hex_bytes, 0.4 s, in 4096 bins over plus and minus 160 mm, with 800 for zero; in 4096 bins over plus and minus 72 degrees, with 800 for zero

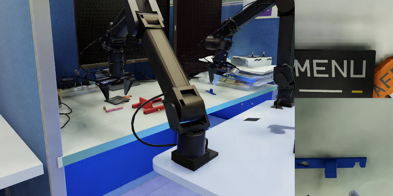R 309 207 1094, -24 97 -8, 22 -2 -97, 31. L -124 239 938, -6 98 18, 74 -8 67, 87. Camera 267, 0 26 97, 100 0 0

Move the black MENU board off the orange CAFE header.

800800800800800800A897EC7FE87E800800800015
